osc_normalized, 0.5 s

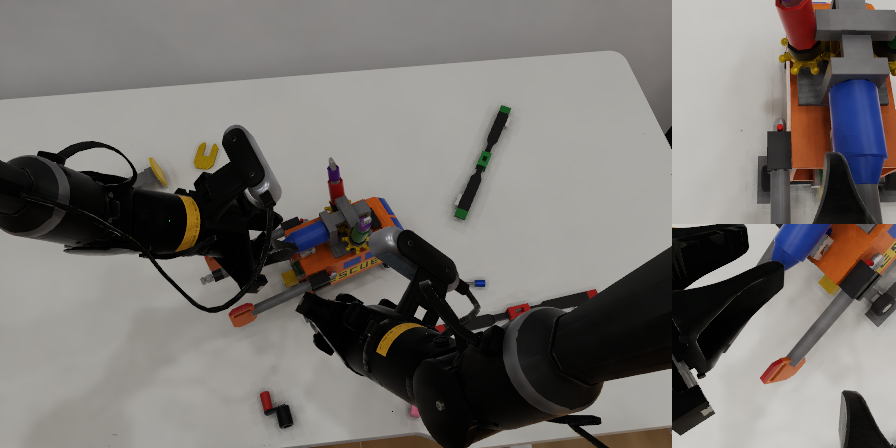R 239 -1 153, 55 36 -75, -33 -73 -60, 27. L 356 51 137, 23 -66 -72, -94 -34 1, 36. Camera 19 24 718, 51 -6 -86, -11 -99 0

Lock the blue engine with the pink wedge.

[-0.164, -0.151, -0.250, -0.354, 0.057, 0.052, 0.48, 0.381, 0.164, 0.031, 0.149, -0.242, 0.160, 0.30]
